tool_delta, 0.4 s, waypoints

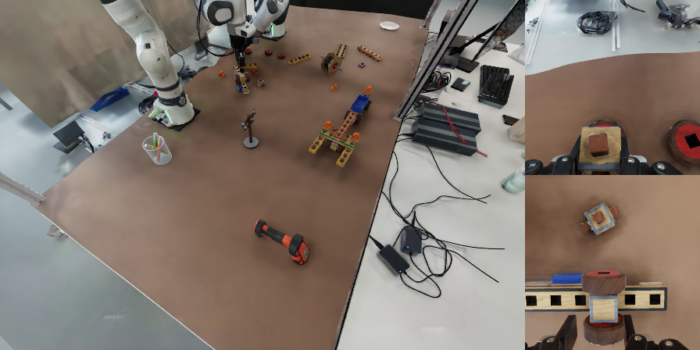R -125 633 1124, 1 100 1, 28 1 -96, 46. L -146 700 1452, -54 77 33, 53 0 85, 32. Camera 765, -1 83 56, 100 2 0

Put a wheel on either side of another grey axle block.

R500500500500501500499 L512499514501500497469
